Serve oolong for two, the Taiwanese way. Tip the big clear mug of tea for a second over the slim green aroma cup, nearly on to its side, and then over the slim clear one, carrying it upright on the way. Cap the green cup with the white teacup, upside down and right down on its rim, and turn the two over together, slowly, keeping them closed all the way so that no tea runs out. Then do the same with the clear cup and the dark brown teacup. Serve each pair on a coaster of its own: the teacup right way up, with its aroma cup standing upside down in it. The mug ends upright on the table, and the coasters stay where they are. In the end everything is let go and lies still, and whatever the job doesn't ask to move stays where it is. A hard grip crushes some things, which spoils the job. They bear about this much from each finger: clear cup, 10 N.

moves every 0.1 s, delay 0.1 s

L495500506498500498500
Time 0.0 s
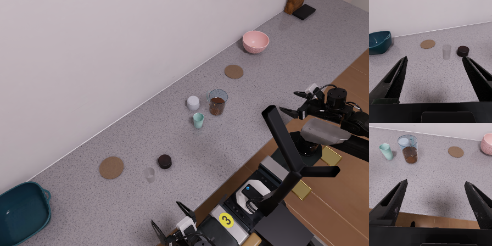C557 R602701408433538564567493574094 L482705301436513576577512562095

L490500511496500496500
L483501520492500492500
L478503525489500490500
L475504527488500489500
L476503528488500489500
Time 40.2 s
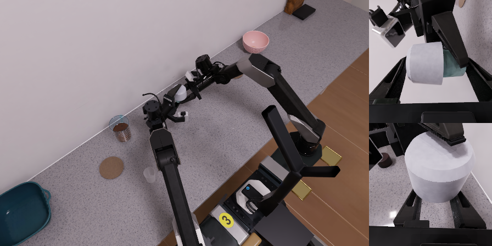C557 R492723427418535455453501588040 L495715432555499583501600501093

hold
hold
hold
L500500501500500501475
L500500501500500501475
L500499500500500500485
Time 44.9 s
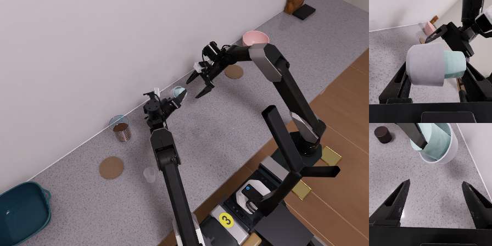C557 R507719436428557461452500588085 L495717432555502583551420468073

L499498500488500480500
L499497500488500480500
L499498500488500481500
L499500500487500481500
L499500500489500483500
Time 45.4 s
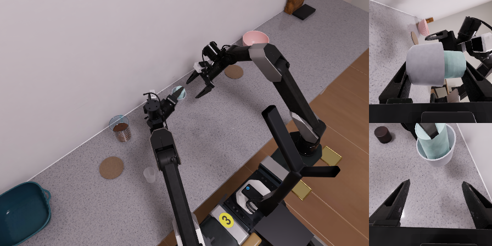C557 R507719436428557461452500588085 L495717432556502583515401492073

L500499500490500485500
L499498500493500489500
L499499500496500493500
L499498500499500497500
hold
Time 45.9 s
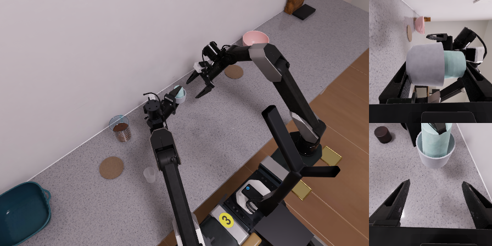C557 R507719436428557461452500588085 L495717432556501583501400501073

hold
hold
R496500497
R492500495
R481500489
R472500486
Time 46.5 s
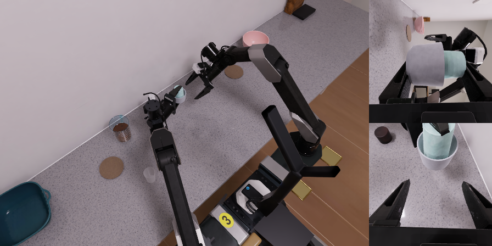C557 R504719434428558461453501588085 L495717432556501583501400501073

R469500483
R470502483
R478501487
R485502491
R493501496
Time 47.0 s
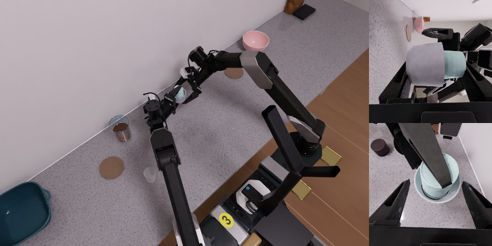C557 R492719427428557460452500588085 L495717432556501583501400501073

R497500499
hold
hold
hold
R500499502500501500470
R500499502500501500470
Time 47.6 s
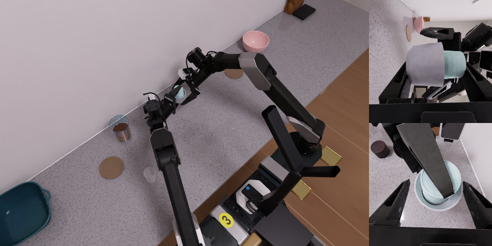C557 R491719427428557461452500588074 L495717432556501583501400501073

R500499501500500500482
R500499501500500500494
R500499500500500500494
R500499500500500500494
R500500500500500500504 L500500500500500500522
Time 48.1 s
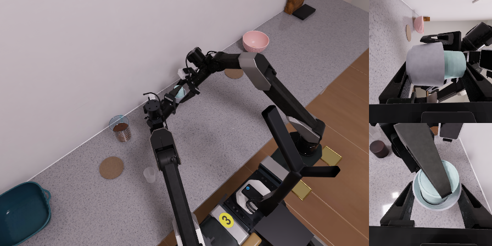C557 R491719427428558461452500588062 L495717432556501583500400501076

L500500500500500500522
L496501493499500500514
L491501486
L480500469
L470501457499499501500
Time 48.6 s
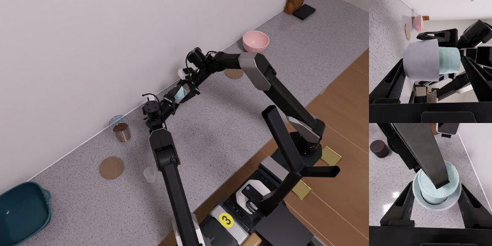C557 R491719427428558461452500588062 L493716427557500582501400500093

R505501506500501501500 L479502456493493514500
R511502511500502501500 L495501459488488527500
R526505525500505500500 L510497458485487530500
R537503538501508500500 L514501457485486531500
R546503546501510500500 L513513453482486530500
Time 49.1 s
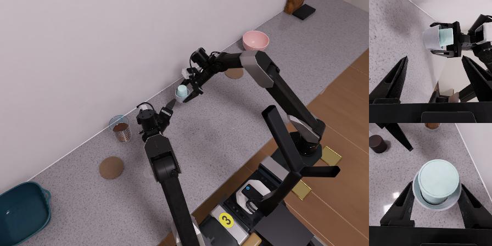C557 R501723437426558466459501591062 L486719405524539589546415525093

R549503547501510501500 L513519450480486529500
R550505548501510501500 L510520447479485528500
R550506549501510501500 L510520445478485527500
R550507549501510500500 L508522443476484525500
R550507549501511500500 L506523443475483523500
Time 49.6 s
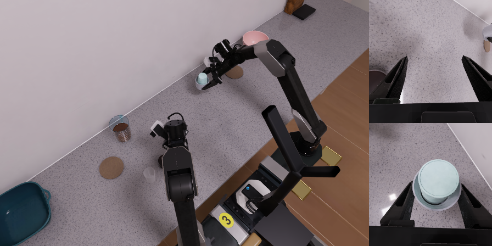C557 R525727459421558478474500597062 L486729379469569565561462569093

R550508548500511500500 L504522447475483519500
R550508547500510500500 L503521450474484516500
R550510548500510500500 L502516464480489510500
R550512549500511500500 L503511479486494505500
R550514548500511500500 L501505490493497502500
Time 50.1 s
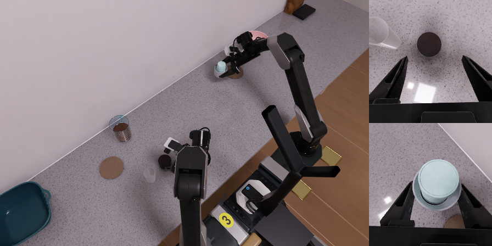C557 R546731480419557491489500599062 L485737359443576531547499588093

R549513547500510500500 L501502497
R540519538499508500500
R530524530499506500500
R516529515499503500500
R505529504
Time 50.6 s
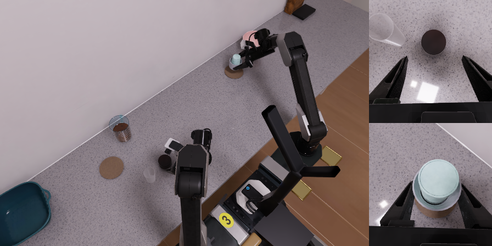C557 R564741497418557502502500600062 L486737359443577529547501588093

R500521499
R500513498
R499506499
R499502499
hold
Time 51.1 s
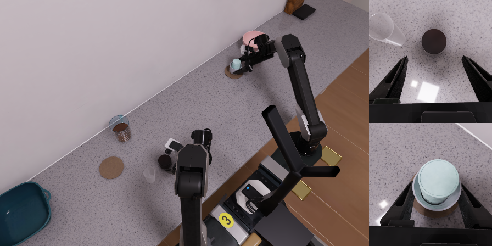C557 R564745497418557501502500600062 L486737359443577529547501588093

hold
hold
R499499500500500500533 L497504501
R499499500500500500533 L495508503
R509497500500500500522 L488517506
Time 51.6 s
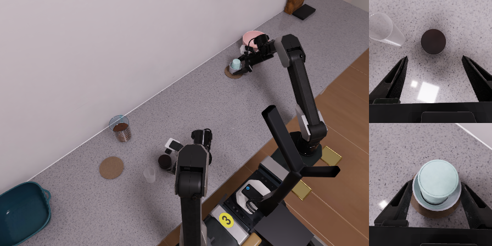C557 R564745497418557501501500600090 L486738360443576530547500588093

R519495499500500500505 L481525508
R536487500 L478528507
R549479502 L479528507
R542477504 L484521505
R528478504 L488515503
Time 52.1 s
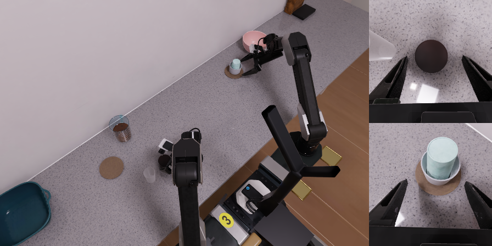C557 R580740496418557500501501600094 L478749365443576530547501588093

R513486503 L494507501
R504494501 L496502500
R501498501 L498500499
hold
hold
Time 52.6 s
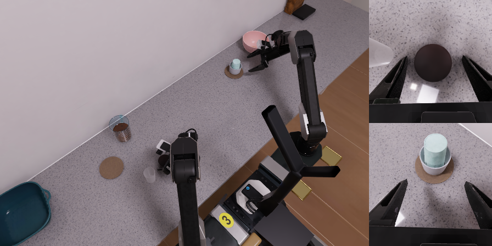C557 R582737496418557501502500600094 L476751365443577530547501588093

hold
hold
hold
L499500500501500500460
L499500500501500500460
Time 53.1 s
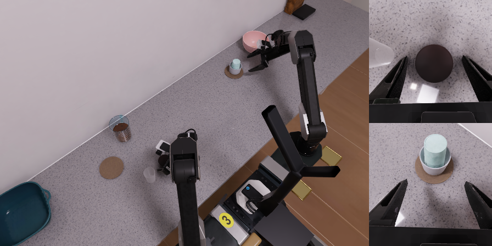C557 R582737496418557501501500600094 L476751365443576530547500588072

L499500500500500500467
L499500500500500500485
L500499501500500500493
L500500500500500500493
L500492500500500500493
L501485499
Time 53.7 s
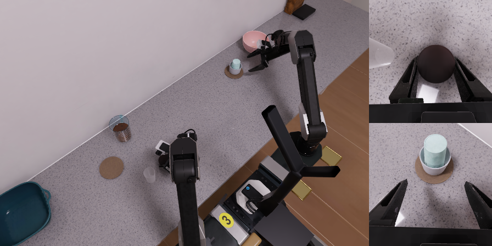C557 R582737496418557501501500600094 L476751364443577529547502588055

L514475492501508500490
L527469486502516500490
L536472474501523499490
L537477468501526500490
L521479466501526500490
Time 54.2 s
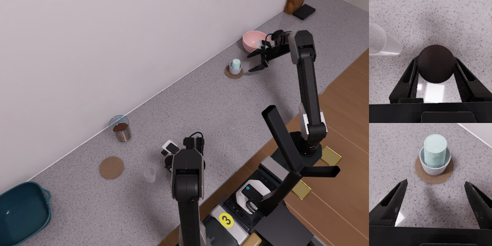C557 R582737496418557501501500600094 L487739356453577544569501572055

L506478468501527499490
L486479469502524500490
L474481469502523500490
L466485469502521500490
L462486469502519500490
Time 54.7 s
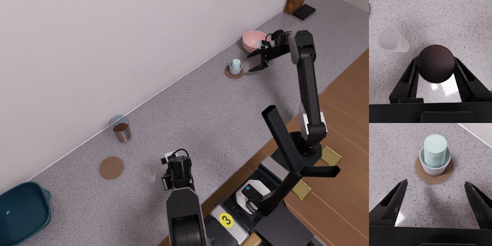C557 R582737496418557501501500600094 L484731342483577561597501526055

L468491476501512501490
L475494483500505500490
L487495494
L493498498
hold
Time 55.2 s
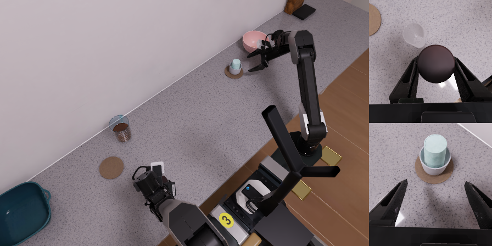C557 R582737496418557501501500600094 L476729334492577563599501512055

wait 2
L495499505
L491499510
L482500520
L475501528
L473503529
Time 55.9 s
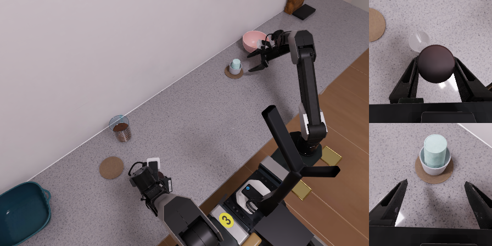C557 R582737496418557501501500600094 L470728341492577563599500513055

L475506527
L485509516
L494511507
L499507501
L500504500
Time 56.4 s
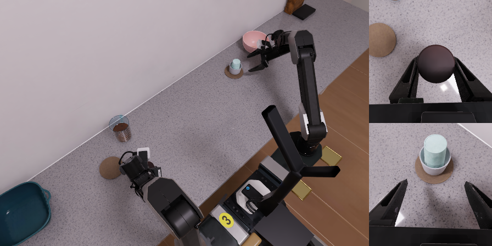C557 R582737496418557501501500600094 L463731348491576564599501513055

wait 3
L501501499
L502501498
L502500498
hold
hold
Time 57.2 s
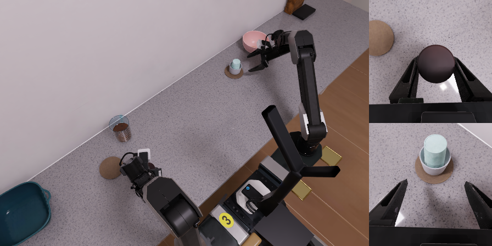C557 R582737496418557501501500600094 L463732348492577563599500513055

hold
L500502500
L500505500
L501505500
L501507500
L500508500
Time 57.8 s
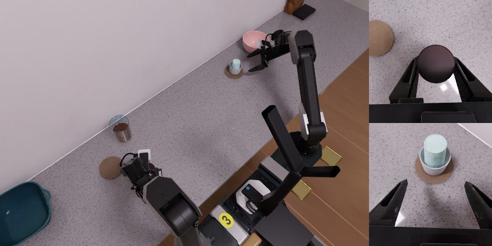C557 R582737496418557501501500600094 L463733348491576564599501513055

L501507499
L501507499
L500508500
L500507500
L501508499
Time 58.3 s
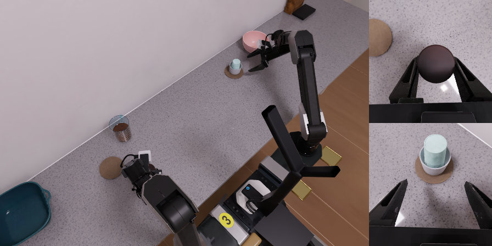C557 R582737496418557501501500600094 L463736348491576564599501513055

L500507500
L500507499
L500507499
L500508500
L501507500
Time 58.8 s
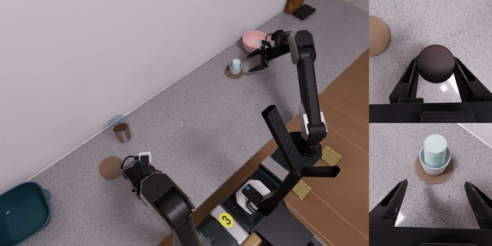C557 R582737496418557501501500600094 L463738348491576564599501513055

L501506499
L501505500
L501504500
L501503499
hold
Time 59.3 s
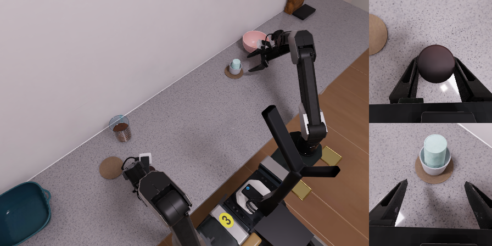C557 R582737496418557501501500600094 L463740348491576564599501513055

hold
hold
L500501500500500500517
L500501500500500500517
L500504500503502500512
L501507499506505500500
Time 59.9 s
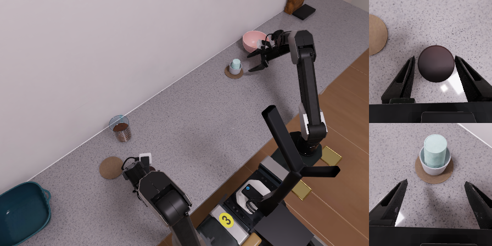C557 R582737496418557501501500600094 L463740349492575566599501511070

L501516497512510500500
L500521496518514500500
L499528493519515498500
L500528493519515496500
L499523494513510496500
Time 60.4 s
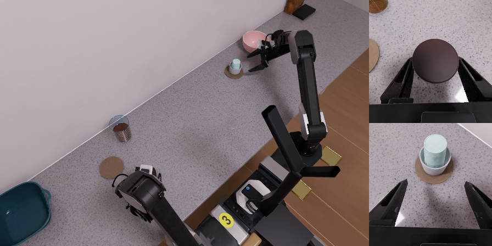C557 R582737496418557501501500600094 L464748348514547587598502483070

L498517495508506496500
L499507498504503499500
L498504499
hold
hold
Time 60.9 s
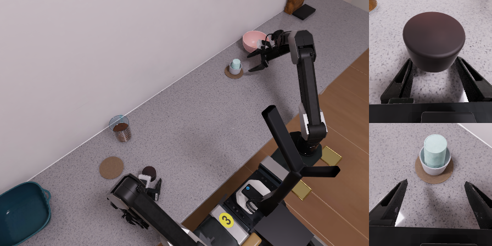C557 R582737496418557501501500600094 L465751347519543588598500479070

hold
L498500501500499500474
L497500501500500500474
L498500501500500500484
hold
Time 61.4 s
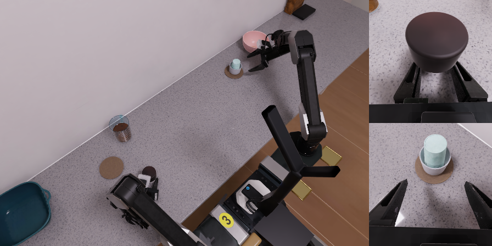C557 R582737496418557501501500600094 L464751347519543588598501479045

hold
hold
L500499500500500500495
L500500500500500500495
L499500500500500500495
L500500500500500500495
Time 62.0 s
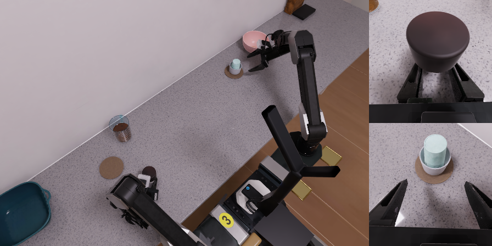C557 R582737496418557501501500600094 L464751347519543588598501479040

L499500500500500500495
L500500500500500500495
hold
hold
hold
